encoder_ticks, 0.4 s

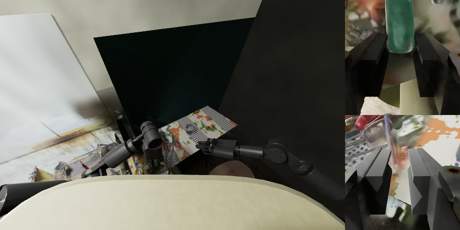R joints -78 41 56 -118 65 42 -22, 459 -159 149, 44 69 -58, 85 -53 0, 14. L joints -109 -109 147 -85 -11 112 -68, 393 101 35, -7 -1 -100, 9 -100 0, 21. Torso joints 265. Base. Camera 115 -1 771, 68 0 -73, 0 -100 0
1161,2511,2684,704,2790,2531,1797,14,806,811,3721,1085,1924,3320,1279,21,265,0,0,2048

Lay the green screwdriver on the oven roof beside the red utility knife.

1161,2511,2684,704,2790,2531,1797,15,771,808,3729,1023,1840,3404,1221,10,265,0,0,2048
